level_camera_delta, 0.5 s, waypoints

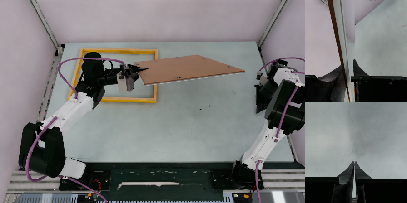R 476 918 489, 1 100 5, 98 0 -19, 0. L -37 656 518, 99 3 17, 8 76 -64, 8. Camera 946, -1 86 50, 100 1 0

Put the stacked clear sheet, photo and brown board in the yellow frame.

R500500500 L493506494556498512492
